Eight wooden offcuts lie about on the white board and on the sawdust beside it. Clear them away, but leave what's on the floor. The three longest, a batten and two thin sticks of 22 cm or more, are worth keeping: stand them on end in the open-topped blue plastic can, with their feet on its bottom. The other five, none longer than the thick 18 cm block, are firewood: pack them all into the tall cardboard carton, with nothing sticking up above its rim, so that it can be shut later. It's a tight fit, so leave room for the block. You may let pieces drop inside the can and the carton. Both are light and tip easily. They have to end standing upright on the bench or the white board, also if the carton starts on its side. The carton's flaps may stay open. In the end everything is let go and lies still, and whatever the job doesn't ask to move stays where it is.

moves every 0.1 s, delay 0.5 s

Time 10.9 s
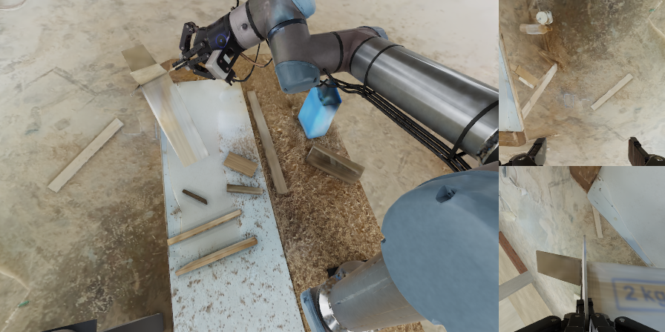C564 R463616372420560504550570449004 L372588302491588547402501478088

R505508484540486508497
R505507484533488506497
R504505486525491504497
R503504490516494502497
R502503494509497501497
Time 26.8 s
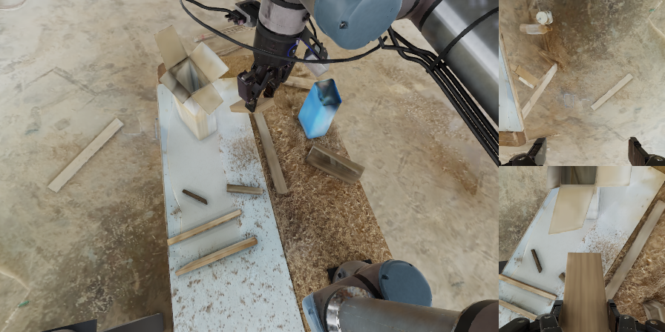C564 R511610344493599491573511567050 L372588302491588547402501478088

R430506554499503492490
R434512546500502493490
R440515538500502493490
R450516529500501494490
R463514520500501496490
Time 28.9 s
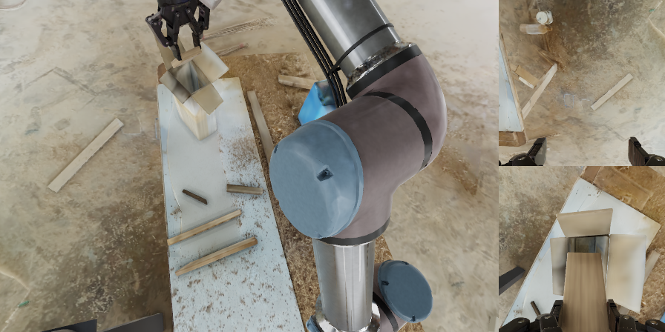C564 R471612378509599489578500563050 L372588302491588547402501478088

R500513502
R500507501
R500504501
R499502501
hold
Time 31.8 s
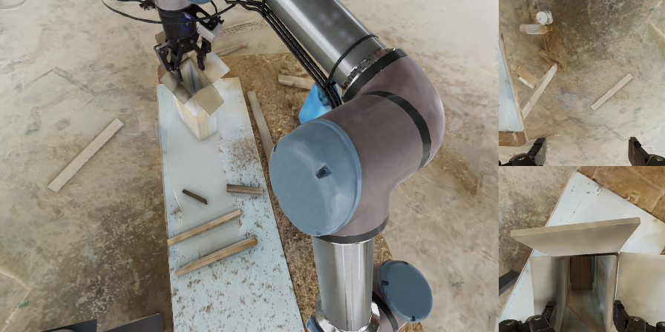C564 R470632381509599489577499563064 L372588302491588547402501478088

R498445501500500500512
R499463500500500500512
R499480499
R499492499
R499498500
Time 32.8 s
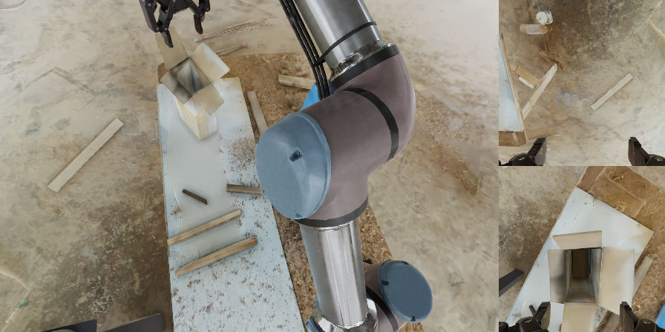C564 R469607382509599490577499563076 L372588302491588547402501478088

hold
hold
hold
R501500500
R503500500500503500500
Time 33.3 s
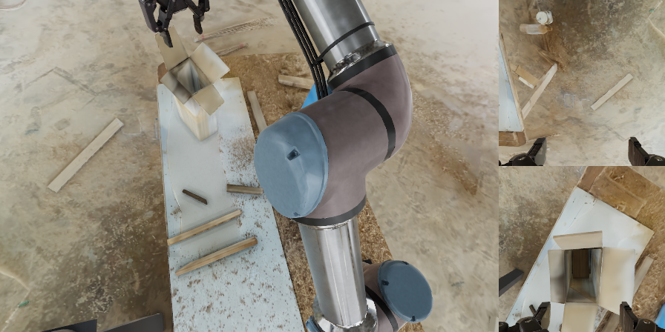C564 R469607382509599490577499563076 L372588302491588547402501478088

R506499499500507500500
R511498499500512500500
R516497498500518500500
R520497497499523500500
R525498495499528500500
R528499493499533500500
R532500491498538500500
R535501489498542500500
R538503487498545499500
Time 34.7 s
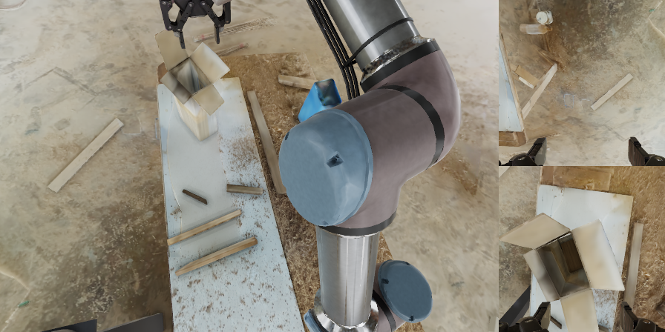C564 R479608380504599484597500525076 L372588302491588547402501478088

R544516468494555497500
R543518465493555497500
R541520463492555496500
R539522461492554496500
R537524460491553496500
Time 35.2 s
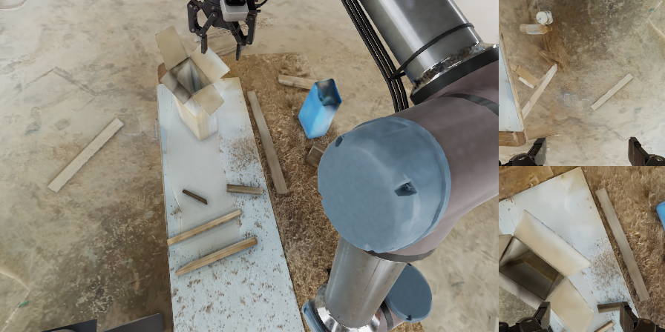C564 R492611375497598480596497473076 L372588302491588547402501478088

R535525460491551496500
R532525460491549496500
R529525461491546496500
R526524462491543497500
R523523465492539497500
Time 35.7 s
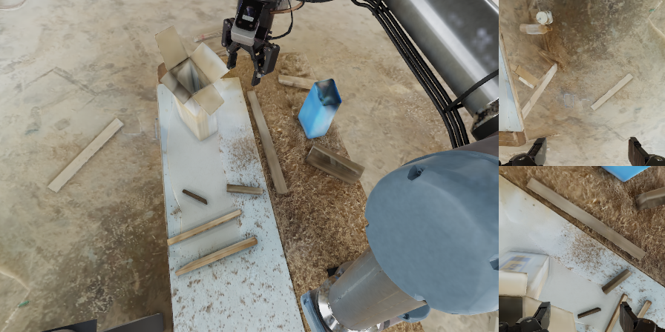C564 R504617365488597477566490426076 L372588302491588547402501478088

R520522468492535497500
R516520471493530498500
R513517476494526498500
R510513480495520498500
R507509486497515499500
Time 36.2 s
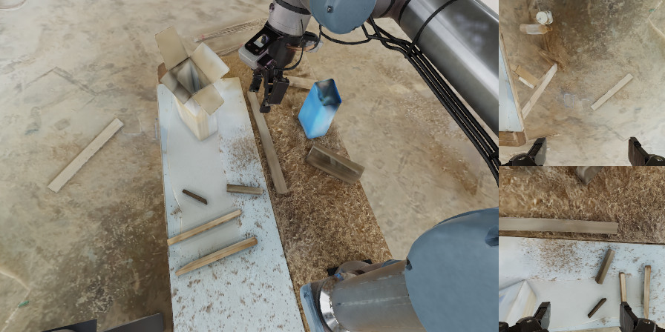C564 R513624354481595476526481405076 L372588302491588547402501478088

R505505491498509499500
R503502495499506500500
R502500498
hold
hold
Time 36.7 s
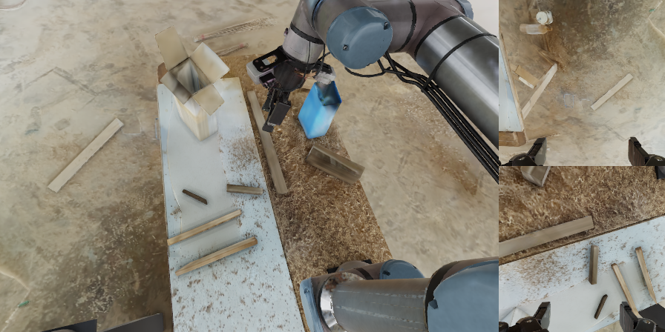C564 R519631345476594475492473404076 L372588302491588547402501478088

hold
hold
hold
hold
hold
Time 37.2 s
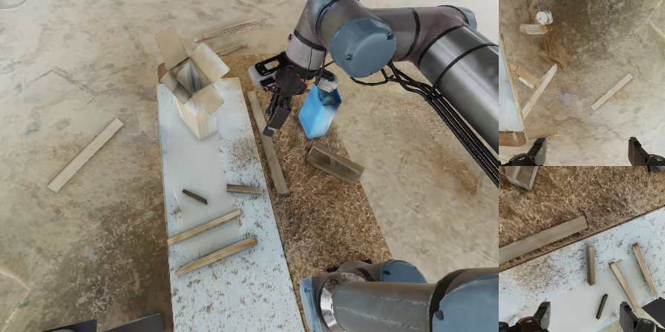C564 R520632343475594476486471405076 L372588302491588547402501478088

R501501500
R505502502499504499500
R511504504497509499500
R520507507496516498500
R529511509493524498500
R537514511492531498500
R545516512490538497500
R552519512488544497500
R558521512485549497500
R564523510483554497500
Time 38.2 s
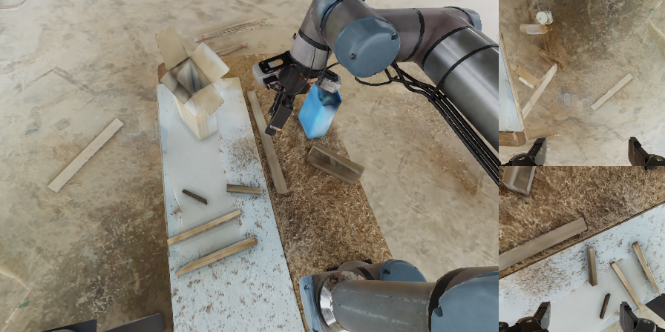C564 R522632344474593476481471406076 L372588302491588547402501478088

R568525508481559498500
R571526506480563498500
R573527503478566499500
R574528499477568500500
R575528496476570501500
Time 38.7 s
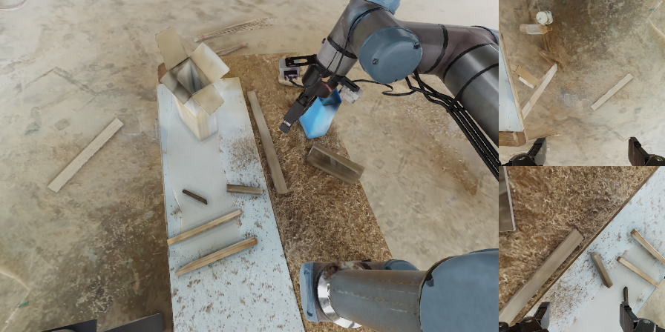C564 R536637348467592478444462426076 L372588302491588547402501478088

R574528492474571502500
R572528489473571503500
R569528486473571505500
R566528484473570506500
R562527482473569508500
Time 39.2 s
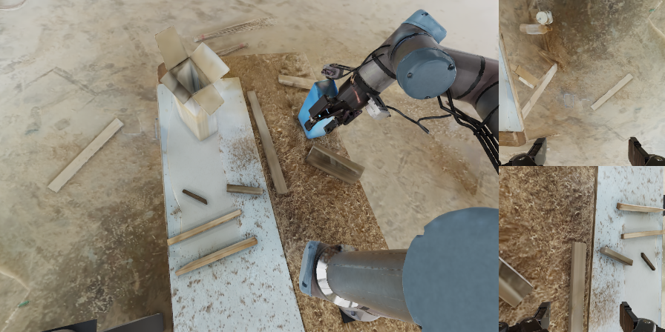C564 R557645350456588484413454484076 L372588302491588547402501478088

R557526481473567509500
R553525480474565511500
R548523480475562512500
R544522480477559512500
R539520481479554512500
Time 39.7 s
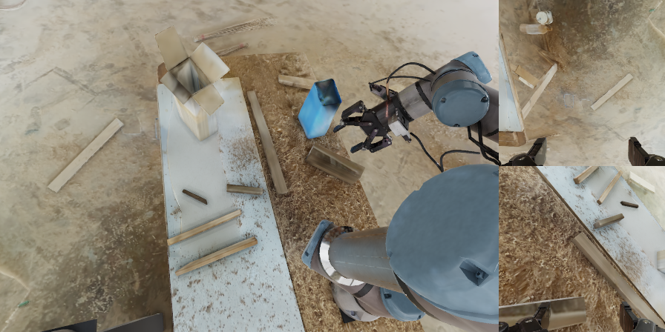C564 R579653348446584497431458558076 L372588302491588547402501478088

R535518482481550512500
R530516484483544512500
R525514486485539511500
R520512488488532510500
R516510490490526508500
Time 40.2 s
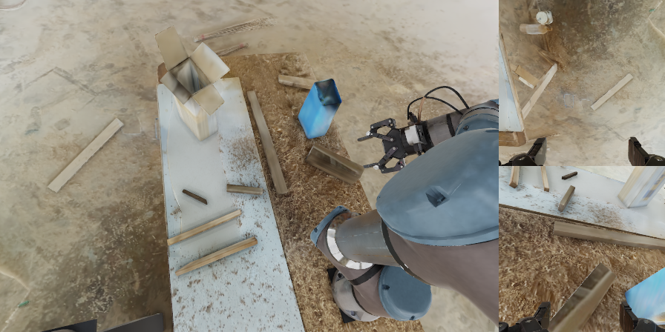C564 R595660342441580513488476596076 L372588302491588547402501478088

R511507493493518506500
R507505495496512504500
R504503497498507502500
R502502499499503501500
hold
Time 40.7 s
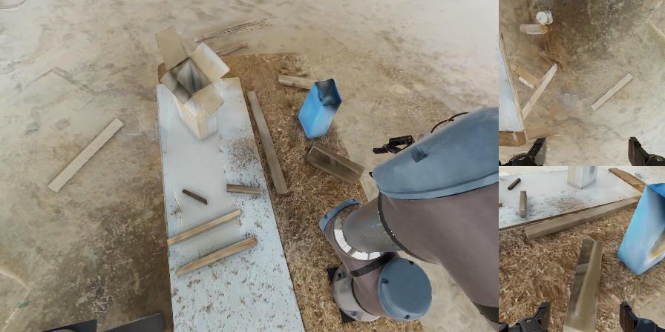C564 R604665338441577526533494594076 L372588302491588547402501478088

hold
hold
hold
R498505502
R494518506
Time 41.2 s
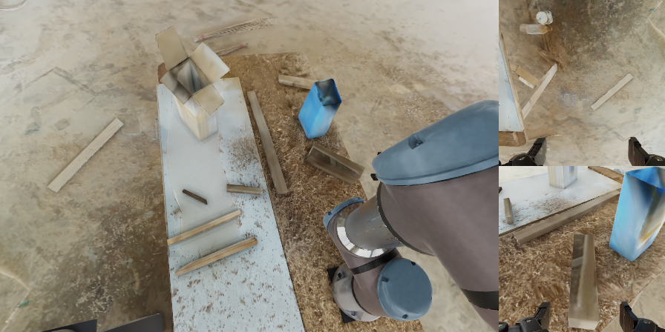C564 R606666336442576530545500589076 L372588302491588547402501478088

R487534512
R478549516
R471557518
R467557516
R469546512
R477532508
R485519504
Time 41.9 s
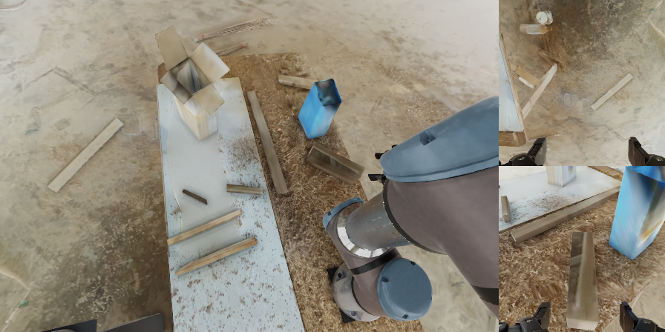C564 R605670338442576530546500589076 L372588302491588547402501478088

R492509502
R496504501
R498502501
hold
hold
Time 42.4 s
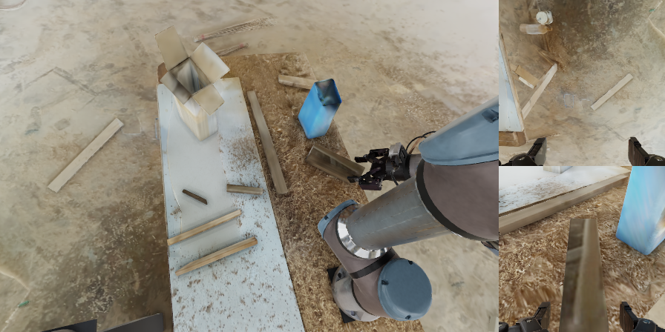C564 R597685342442576530546500589076 L372588302491588547402501478088

hold
hold
hold
R500499500500500501460
R500499500500500501460
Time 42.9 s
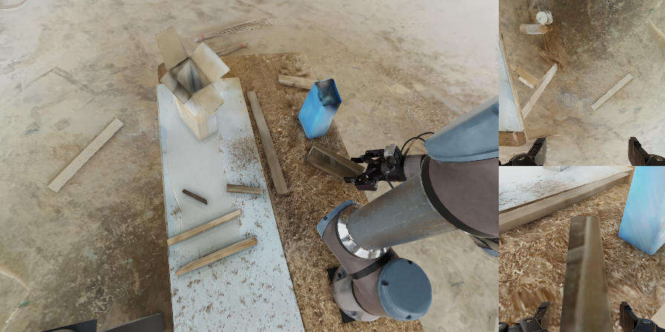C564 R595686342442576530545500589076 L372588302491588547402501478088

R500499500500500501460
hold
R501500500500500500460
R501500500500500500460
R501500500500500500460
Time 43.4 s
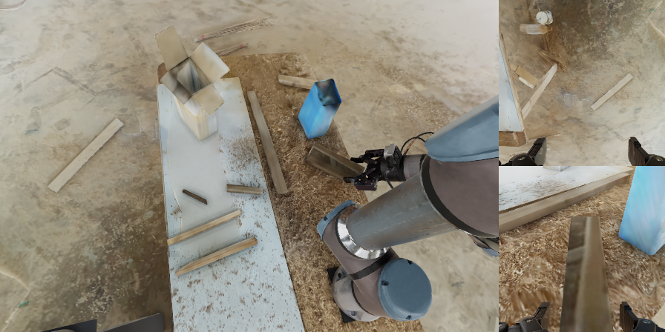C564 R595686342441575530545500589075 L372588302491588547402501478088

R501500500500500500460
hold
hold
hold
hold
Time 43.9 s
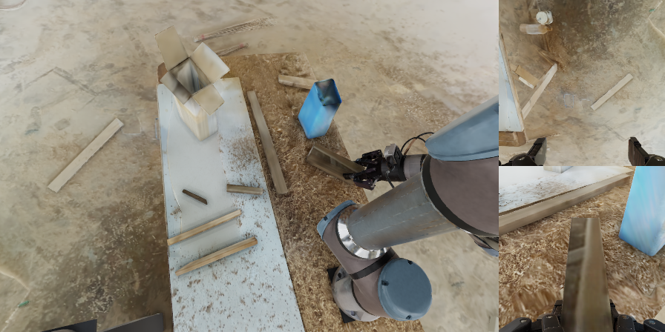C564 R595686342441575530545500589047 L372588302491588547402501478088

R499495500
R499491500
R497483501503496497490
R496476501506493494490
R494472502511487491490
R492469502514483488490
R491469503516480487490
R489468504518478486490
R488468504518478485490
R487468504519477485490
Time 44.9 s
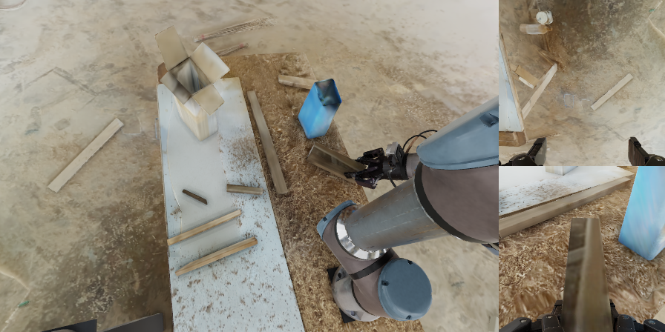C564 R595683342441575530543498590047 L372588302491588547402501478088

R486468505519477485490
R486469505519477485490
R485469505519477485490
R485469505519477485490
R485470506519477485490
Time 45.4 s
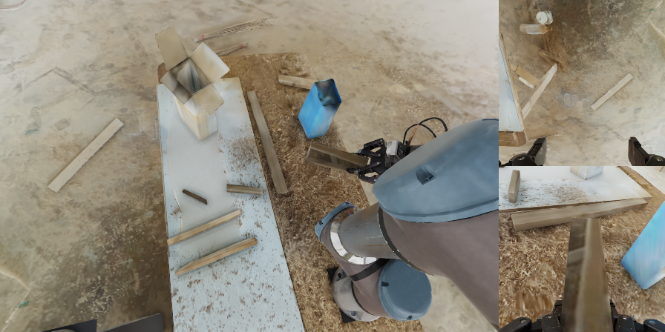C564 R592674343445578531523478595047 L372588302491588547402501478088

R484470506519477485490
R484470506519477485490
R483470506519477484490
R483470506519477484490
R483470506519477484490
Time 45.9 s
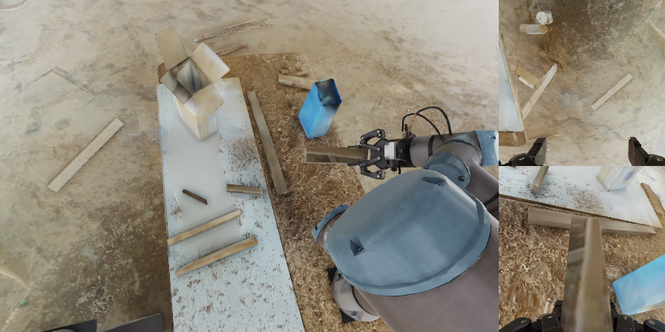C564 R588665344449579534496458591047 L372588302491588547402501478088

R482470506519477485490
R482470506519477485490
R482470506519477485490
R482470506519477485490
R482470506519477485490
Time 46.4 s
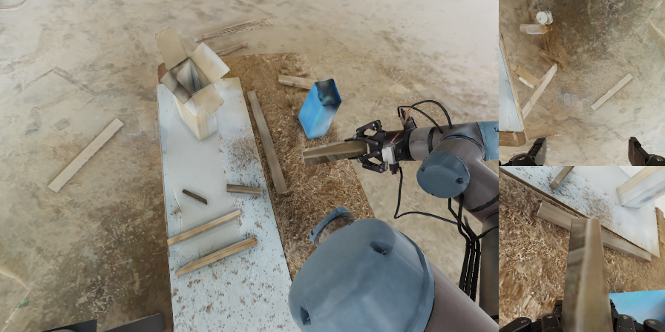C564 R584656346453580538468444576047 L372588302491588547402501478088

R482470506519477485490
R481470506519477485490
R481470506519477485490
R481471506519477484490
R481471506519477484490
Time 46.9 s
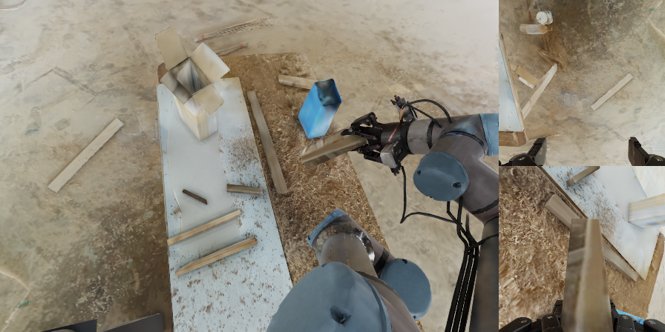C564 R579648348456578543443438554047 L372588302491588547402501478088

R481471506519477484490
R481470506519477484490
R481470506519477485490
R480470506519477485490
R480471506519477485490
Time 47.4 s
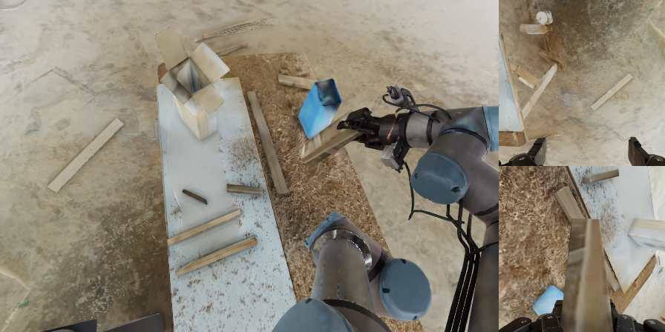C564 R573639349457576548424440526047 L372588302491588547402501478088

R480471506519477485490
R480471506519477485490
R480471506519476485490
R480471507519476484490
R480471507519476484490
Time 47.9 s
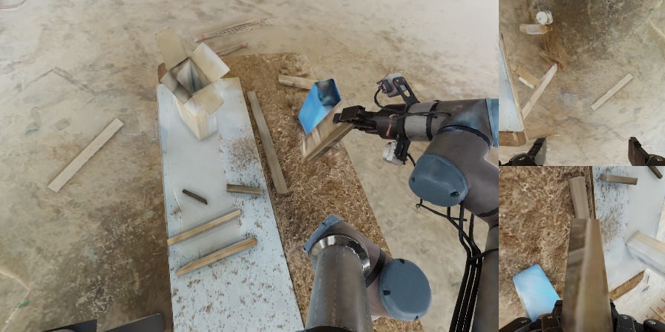C564 R568631351456573552413451495047 L372588302491588547402501478088

R480471507519477484490
R480471506519477485490
R480471506519477485490
R479471506519477485490
R484478505515482489490
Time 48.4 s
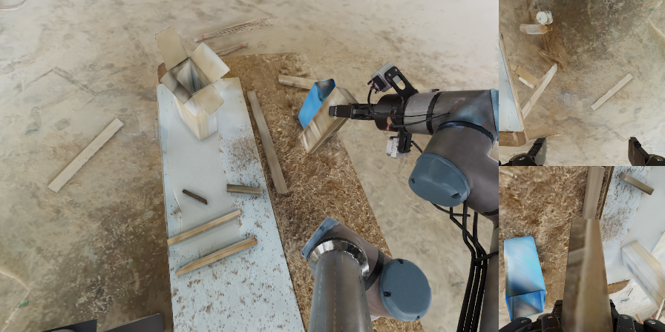C564 R562623353454569555411469466047 L372588302491588547402501478088

R489485503510488492490
R493491502506493496490
R496495501503496498490
R498497501
R498498500
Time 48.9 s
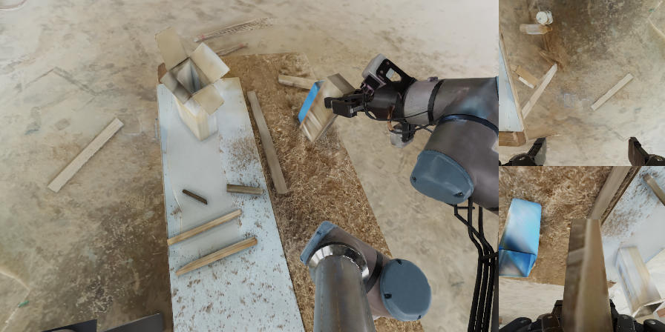C564 R556614355451566558419491441047 L372588302491588547402501478088

hold
hold
hold
hold
hold
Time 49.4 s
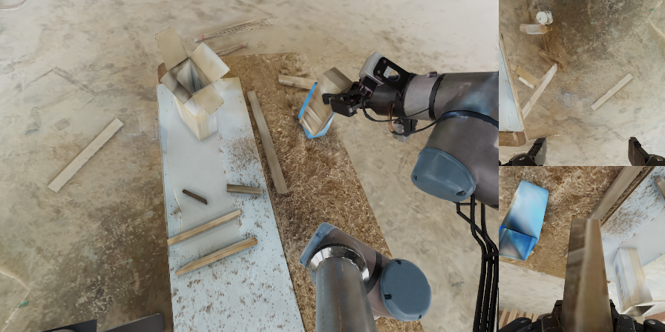C564 R554611355450564558424499435047 L372588302491588547402501478088

hold
R499499501
R495495504498500499490
R487488510497499497490
R478480518495498496490
R466473527494497494490
R452466536494497494490
R435461545495498493490
R417457552497499494490
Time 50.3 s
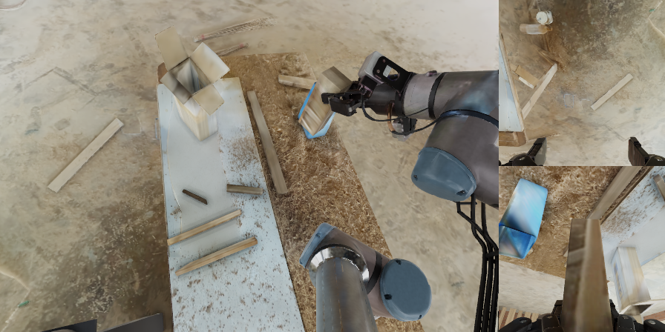C564 R553611355449564557425499434047 L372588302491588547402501478088

R398455555500500496490
R415465543
R402466540503501499490
R390467535504502501490
R374467530505502503490
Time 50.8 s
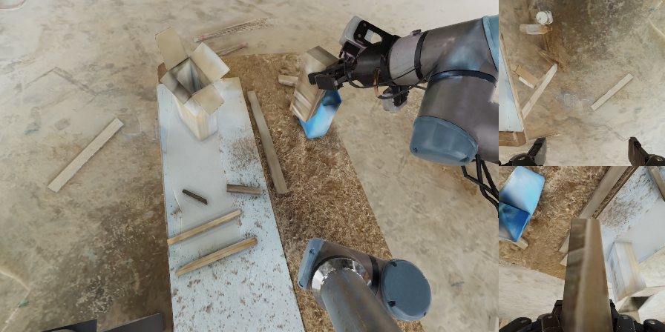C564 R545604362451570552426499432047 L372588302491588547402501478088

R397475521504502503490
R393477514504502505490
R398480506504502506490
R404482501504501507490
R422486499503501506490
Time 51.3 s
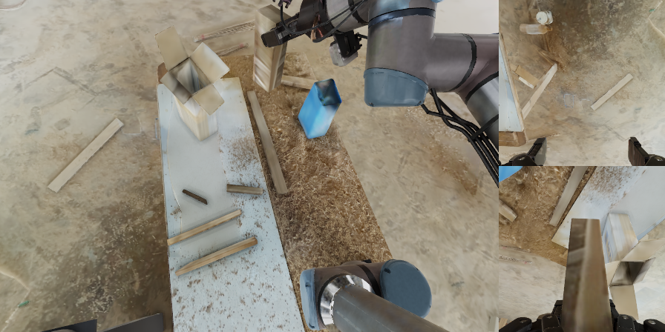C564 R517592375454572552426502432047 L372588302491588547402501478088

R446491498502501504490
R468495499
R483498500
R492499500
R496500501
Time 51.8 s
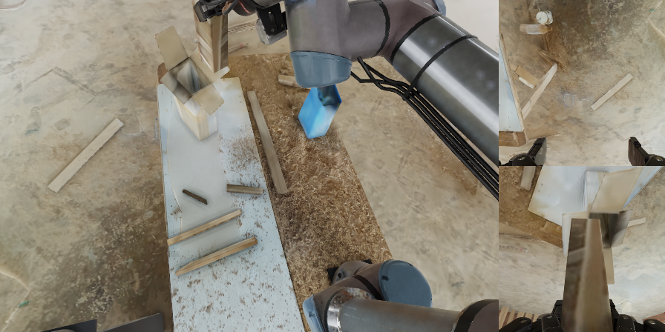C564 R482584380451567556425501434047 L372588302491588547402501478088

hold
hold
hold
hold
hold
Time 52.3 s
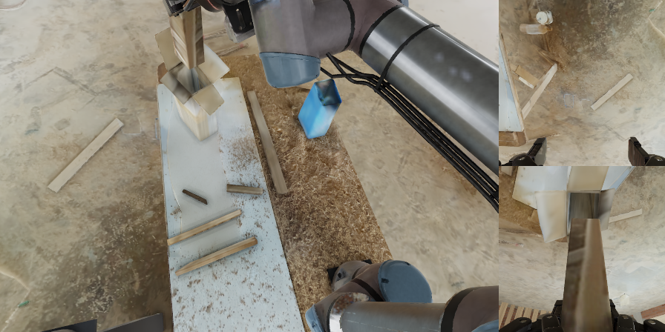C564 R471582379450565557424499435047 L372588302491588547402501478088

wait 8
R499510501
R498539505
R497577508
R499615507
R500601505
R504612498
R507608491500500499490
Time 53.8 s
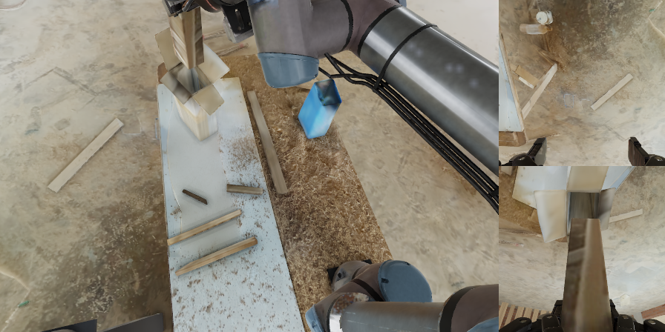C564 R471583379450565558424500435047 L372588302491588547402501478088

R508594489
R507569490
R505543493
R503524496
R502512499
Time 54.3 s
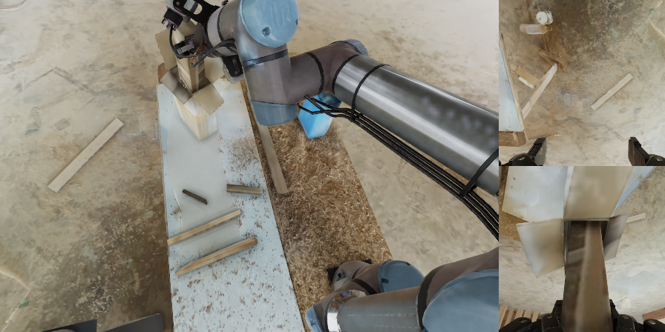C564 R471610380450564558424500435047 L372588302491588547402501478088

R501507500
R501504501
R500503501
hold
hold
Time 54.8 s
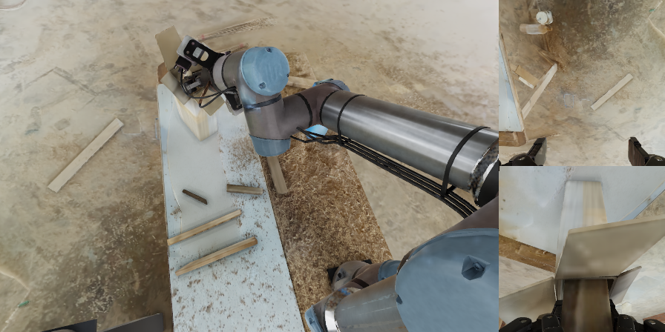C564 R473629378450565558424500435047 L372588302491588547402501478088

hold
hold
hold
hold
hold
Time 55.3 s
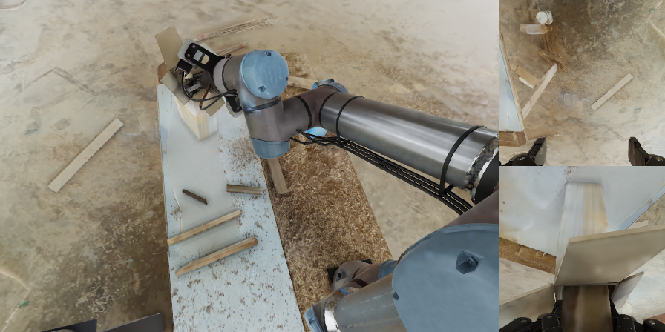C564 R473630378450565558424500435047 L372588302491588547402501478088

hold
R500499500500500500514
R500499500500500500514
R500499499500500500514
R500499499500500500514
R500499499500500500512
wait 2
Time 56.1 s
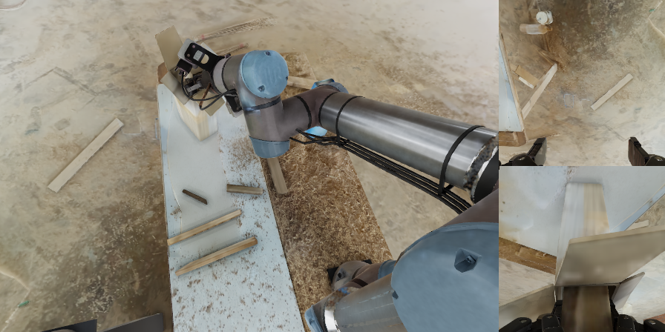C564 R473630378450565558424500435047 L372588302491588547402501478088

hold
hold
hold
hold
hold
